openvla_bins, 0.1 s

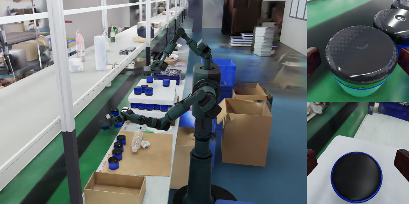R -30 -242 2473, -18 21 96, 98 -7 20, 76. L -346 155 2110, -49 17 85, 83 -18 52, 76. Camera 897, 0 -94 -34

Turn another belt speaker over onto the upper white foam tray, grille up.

128 128 128 128 128 128 223 129 130 129 128 128 128 224
